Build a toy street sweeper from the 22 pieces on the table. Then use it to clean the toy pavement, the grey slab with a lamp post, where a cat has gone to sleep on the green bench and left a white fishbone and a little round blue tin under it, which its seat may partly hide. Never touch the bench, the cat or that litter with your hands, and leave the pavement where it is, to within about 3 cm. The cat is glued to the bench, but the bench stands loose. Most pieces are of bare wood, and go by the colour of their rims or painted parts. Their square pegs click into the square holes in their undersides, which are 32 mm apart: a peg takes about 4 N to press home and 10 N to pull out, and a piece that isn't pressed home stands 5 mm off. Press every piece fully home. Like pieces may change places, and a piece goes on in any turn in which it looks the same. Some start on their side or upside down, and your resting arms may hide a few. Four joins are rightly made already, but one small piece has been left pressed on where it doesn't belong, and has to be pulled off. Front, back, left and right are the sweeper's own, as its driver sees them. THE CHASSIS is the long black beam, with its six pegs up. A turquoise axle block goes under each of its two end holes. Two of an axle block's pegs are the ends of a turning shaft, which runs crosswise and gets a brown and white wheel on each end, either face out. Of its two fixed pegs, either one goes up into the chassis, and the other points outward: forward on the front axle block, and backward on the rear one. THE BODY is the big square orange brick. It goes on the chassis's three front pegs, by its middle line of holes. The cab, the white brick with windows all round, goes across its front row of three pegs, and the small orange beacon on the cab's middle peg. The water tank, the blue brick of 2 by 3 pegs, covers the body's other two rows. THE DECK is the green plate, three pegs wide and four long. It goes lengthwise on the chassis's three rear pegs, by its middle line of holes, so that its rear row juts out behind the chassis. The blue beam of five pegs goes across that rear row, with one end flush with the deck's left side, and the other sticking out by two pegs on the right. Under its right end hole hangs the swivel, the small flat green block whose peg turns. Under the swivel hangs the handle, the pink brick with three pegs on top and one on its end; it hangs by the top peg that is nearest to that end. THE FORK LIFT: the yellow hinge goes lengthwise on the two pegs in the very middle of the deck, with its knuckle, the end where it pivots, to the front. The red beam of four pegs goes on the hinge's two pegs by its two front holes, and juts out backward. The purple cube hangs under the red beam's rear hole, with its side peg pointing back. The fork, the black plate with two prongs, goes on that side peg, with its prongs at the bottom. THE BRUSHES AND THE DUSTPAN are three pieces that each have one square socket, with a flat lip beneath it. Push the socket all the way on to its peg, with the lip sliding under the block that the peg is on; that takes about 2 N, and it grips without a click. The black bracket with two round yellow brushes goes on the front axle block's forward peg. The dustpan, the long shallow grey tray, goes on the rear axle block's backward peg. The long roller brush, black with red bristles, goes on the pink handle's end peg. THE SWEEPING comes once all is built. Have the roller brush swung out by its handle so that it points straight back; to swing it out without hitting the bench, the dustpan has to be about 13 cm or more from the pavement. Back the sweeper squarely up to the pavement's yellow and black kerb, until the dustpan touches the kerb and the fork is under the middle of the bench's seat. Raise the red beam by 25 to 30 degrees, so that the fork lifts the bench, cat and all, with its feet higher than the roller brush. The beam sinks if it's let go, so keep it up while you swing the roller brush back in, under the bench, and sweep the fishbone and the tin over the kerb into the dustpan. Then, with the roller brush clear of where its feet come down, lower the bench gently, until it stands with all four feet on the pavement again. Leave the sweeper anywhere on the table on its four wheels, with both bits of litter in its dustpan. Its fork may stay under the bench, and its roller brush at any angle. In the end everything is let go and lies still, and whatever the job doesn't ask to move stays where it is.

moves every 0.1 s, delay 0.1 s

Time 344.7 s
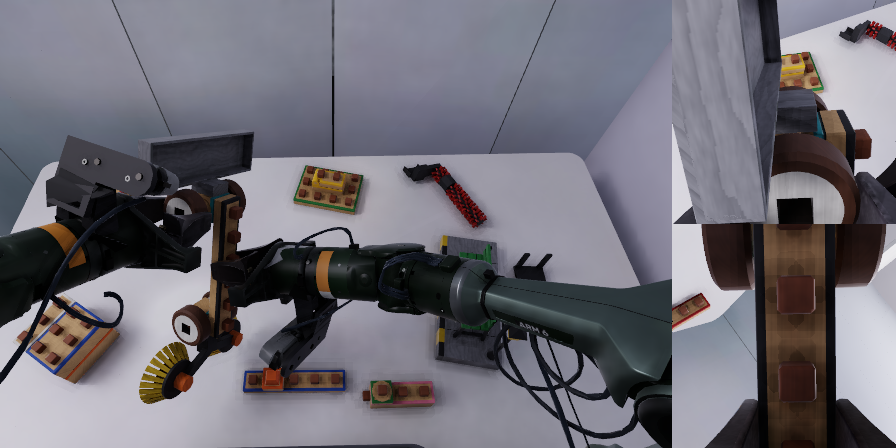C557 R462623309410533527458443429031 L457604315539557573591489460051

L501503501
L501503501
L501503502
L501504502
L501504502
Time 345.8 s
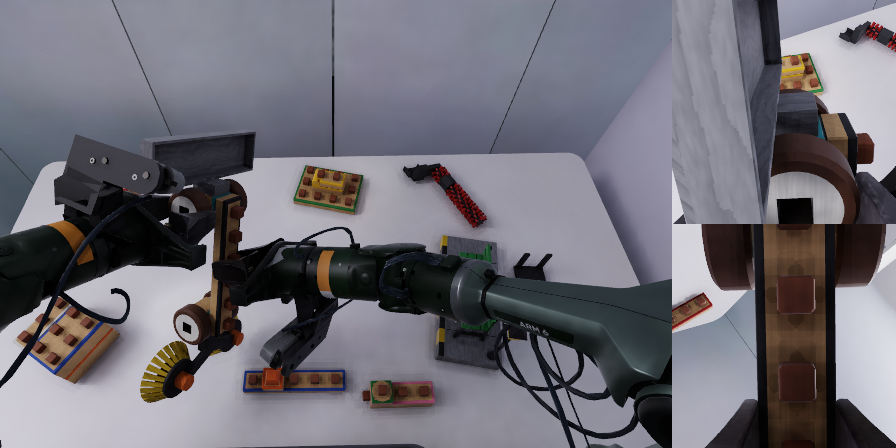C557 R463623310410533527458443430031 L458605316539557573591489460051

L500502500
hold
hold
hold
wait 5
R501500502 L499498500
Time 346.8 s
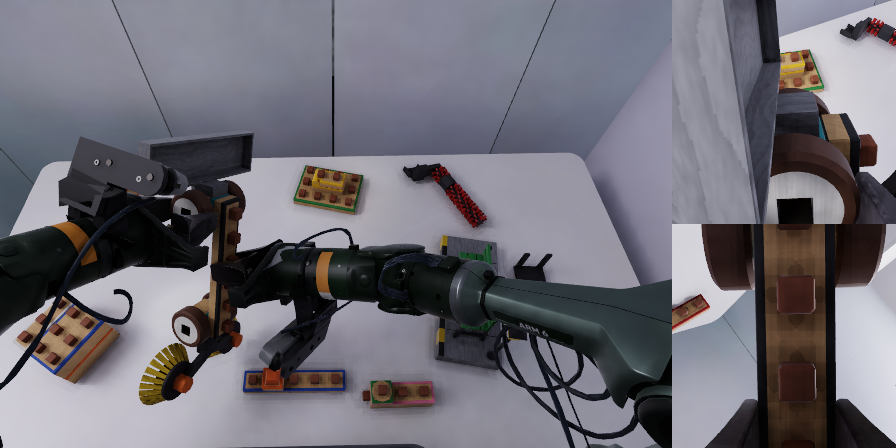C557 R462623309409533527458443429031 L458606316539557572591489460051

R500500502 L499498500
R500500502
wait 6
R496491494502497502490 L501504502499499500490
R491483487504493505490 L502509504
R488477482505491507490 L502511503
R486471476506488509490 L502514502499499502490
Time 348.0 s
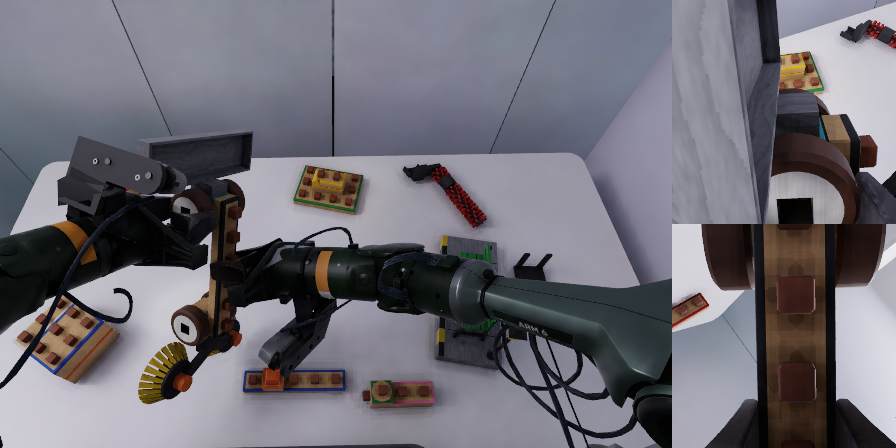C557 R462622309409533527459443429031 L458606316539557573591489460051

R487473476506489508490 L502514501498500502490
R488476478506490507490 L500514501496502501490
R488476478505490507490 L501513500495503502490
R488476478506490507490 L501512500494502503490
R488476478506490507490 L502511500495499504490
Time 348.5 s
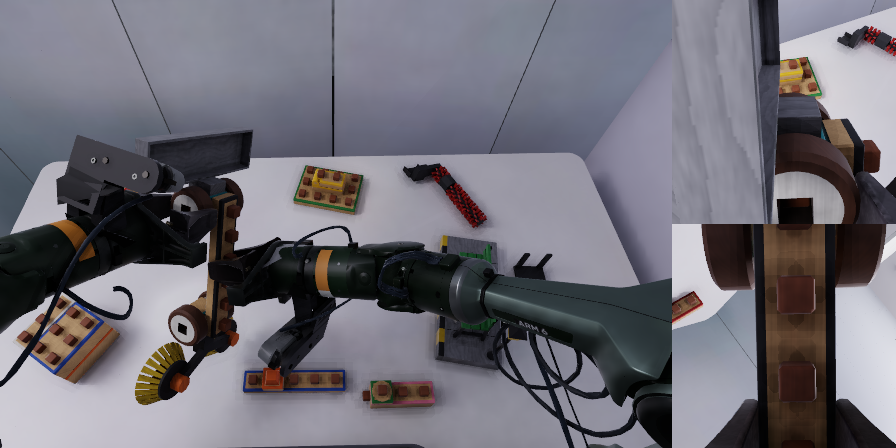C557 R461621309409532526460442429031 L458606317540556573590488459051

R488476478506490507490 L502511500497497505490
R492485484504493504490 L501510500498498504490
R495491489503496502490 L501509500498499503490
R497494492502497501490 L501508501498501502490
R498497494502498500490 L501508500
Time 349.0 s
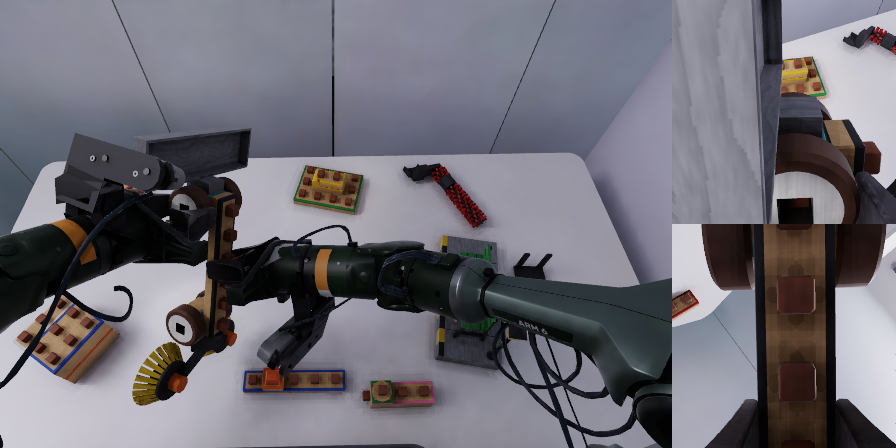C557 R461621309408531525461442429031 L458605317538556574592488462051

R499499496501499500490 L502507500499502502490
R500501498501500499490 L502507500
R501502499500501499490 L502507501499501500490
R501502499 L502507501
R502504501500501498490 L501506499
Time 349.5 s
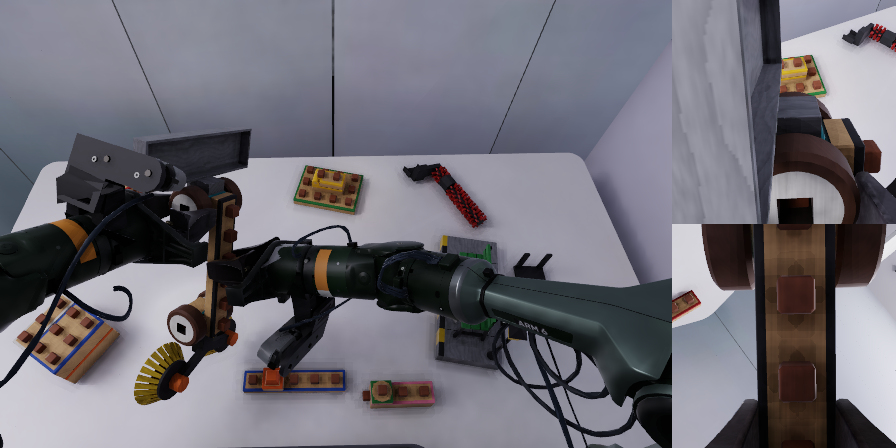C557 R461621309409531526460442429031 L458605317538556573591489460051

R503506502499502498490 L500503498
R504506503499502498490 L500503497
R504506503499502498490 L500503497
R504506502499502498490 L500503497
R504506502499502498490 L500503497
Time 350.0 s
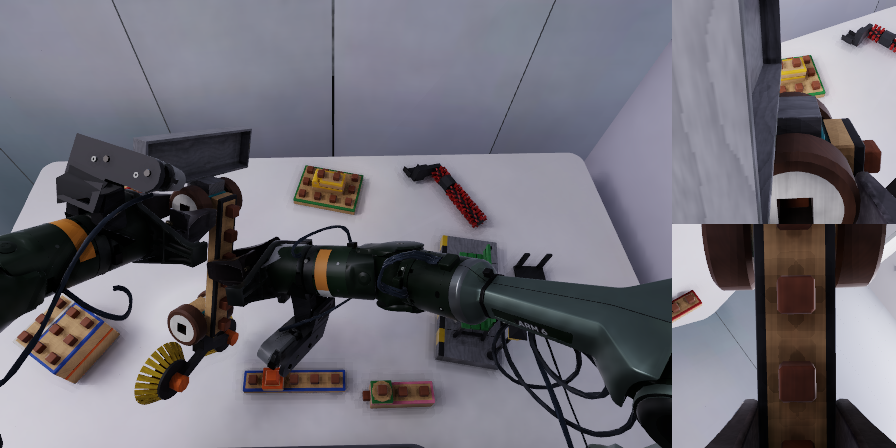C557 R461621309409531526460443428031 L458605317539556573591489460051

R504506502499502498490 L500503497
R503506502499502498490 L500503497
R504506502499502498490 L500503498
R504506503499502498490 L500503498
R503505503499502498490 L500502499
R503504503 L500502499
R503504503
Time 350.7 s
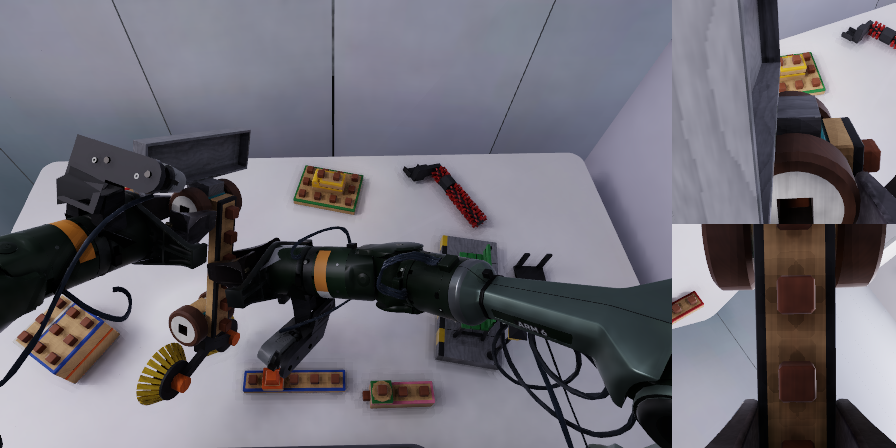C557 R461622309409532526460444428031 L458606316538557573591489460051

R503503503
R502503502
R502502501
R502502501
R501502501
R501502502
R501502502
R501501502
R501501502
R501501502
R501501502
R501501502 L500500500500500500516
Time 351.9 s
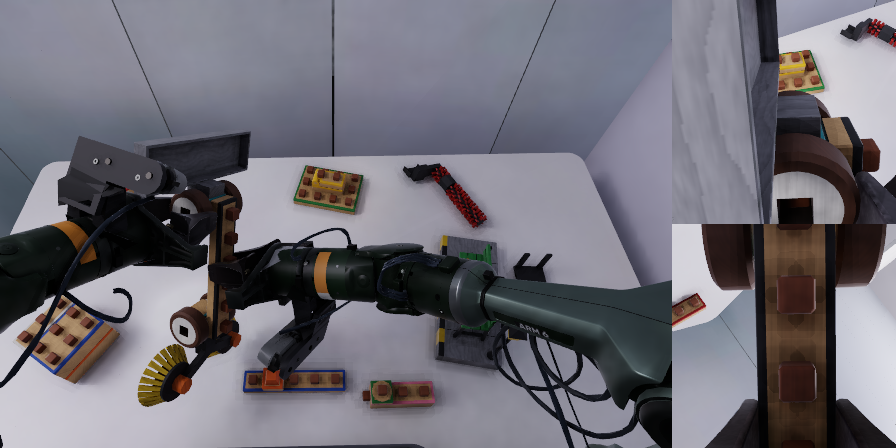C557 R462622308409533526459444428031 L458606316539557572591489460051

R501501502 L500500500500500500516
L500500500500500500513
R498499498 L501498501
R496498494 L501497501
R496498494 L501497501
